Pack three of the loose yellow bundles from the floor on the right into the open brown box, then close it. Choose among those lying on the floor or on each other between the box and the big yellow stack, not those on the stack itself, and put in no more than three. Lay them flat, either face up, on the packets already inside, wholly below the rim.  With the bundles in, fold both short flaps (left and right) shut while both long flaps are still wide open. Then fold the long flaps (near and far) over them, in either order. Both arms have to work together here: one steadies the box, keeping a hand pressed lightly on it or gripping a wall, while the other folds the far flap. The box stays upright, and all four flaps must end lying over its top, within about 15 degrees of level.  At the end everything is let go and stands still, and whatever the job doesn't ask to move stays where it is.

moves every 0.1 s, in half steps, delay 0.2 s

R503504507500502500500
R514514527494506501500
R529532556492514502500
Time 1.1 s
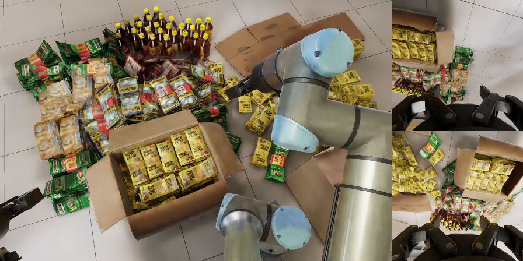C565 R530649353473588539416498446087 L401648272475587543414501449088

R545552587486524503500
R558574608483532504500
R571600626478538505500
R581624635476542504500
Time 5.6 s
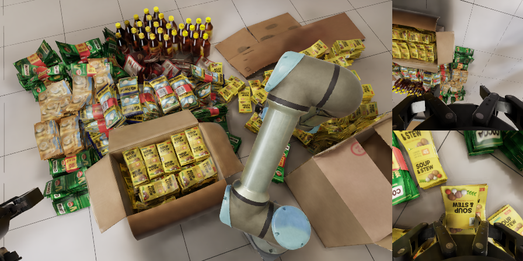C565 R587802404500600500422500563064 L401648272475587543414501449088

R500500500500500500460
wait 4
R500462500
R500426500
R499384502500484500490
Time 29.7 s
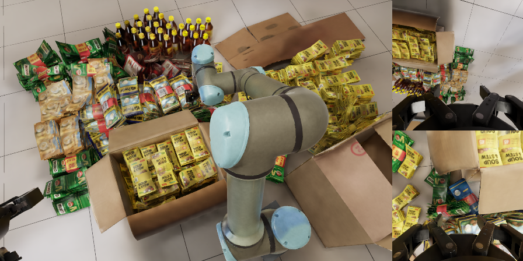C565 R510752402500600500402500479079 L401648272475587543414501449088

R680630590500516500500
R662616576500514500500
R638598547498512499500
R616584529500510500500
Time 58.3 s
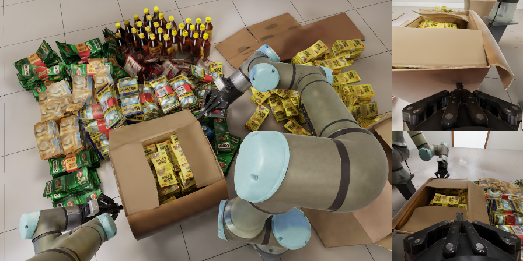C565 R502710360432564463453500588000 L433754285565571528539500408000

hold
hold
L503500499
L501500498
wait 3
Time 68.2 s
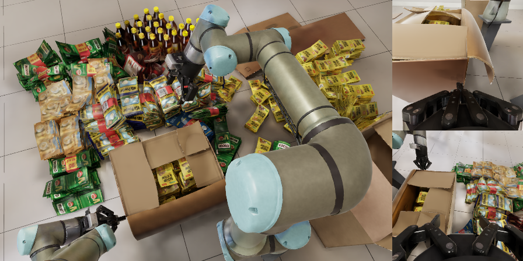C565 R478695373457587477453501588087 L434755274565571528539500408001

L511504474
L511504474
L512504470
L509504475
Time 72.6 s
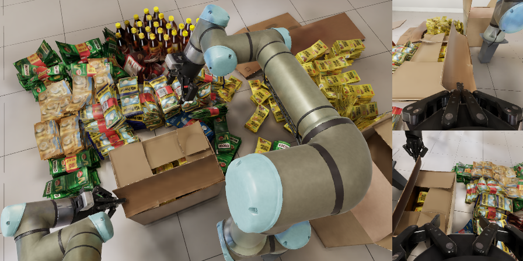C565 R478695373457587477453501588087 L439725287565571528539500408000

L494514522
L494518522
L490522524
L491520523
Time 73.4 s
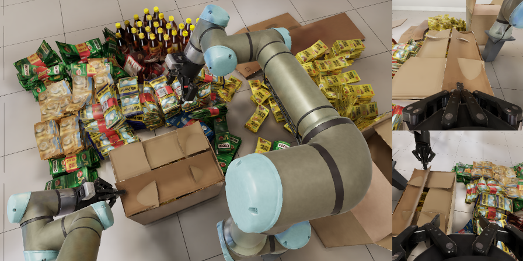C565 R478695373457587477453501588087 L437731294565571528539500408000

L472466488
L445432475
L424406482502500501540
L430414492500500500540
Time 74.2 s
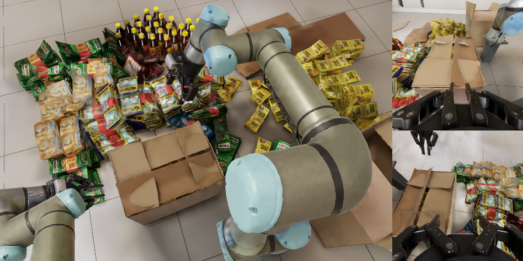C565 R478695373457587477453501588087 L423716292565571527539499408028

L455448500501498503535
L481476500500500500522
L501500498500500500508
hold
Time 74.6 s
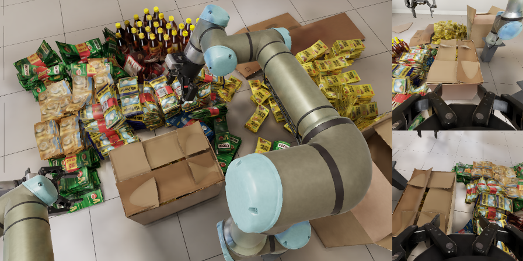C565 R478695373457587477453501588087 L411703293565571528539500408083

hold
hold
hold
hold
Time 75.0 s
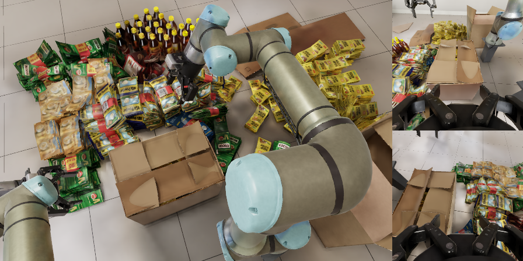C565 R478695373457587477453501588087 L412703293565571528539500408088

hold
hold
hold
hold
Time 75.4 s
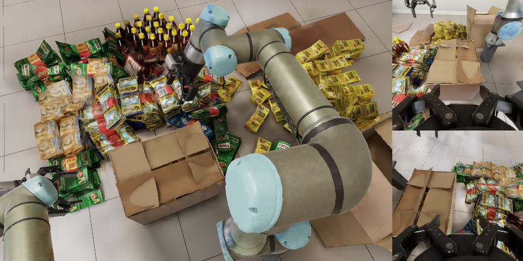C565 R478695373457587477453501588087 L412703293565571528539500408088

hold
hold
hold
hold
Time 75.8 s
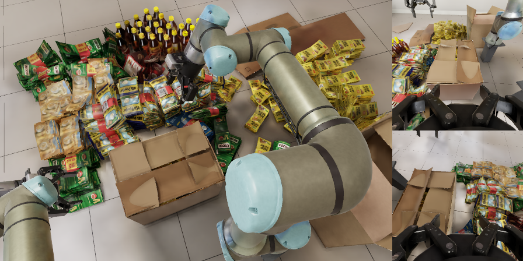C565 R478695373457587477453501588087 L412703293565571528539500408088

hold
hold
hold
hold
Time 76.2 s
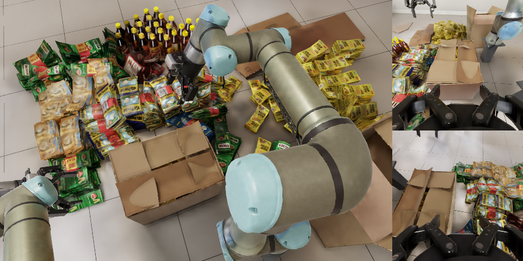C565 R478695373457587477453501588087 L412703293565571528539500408088

done
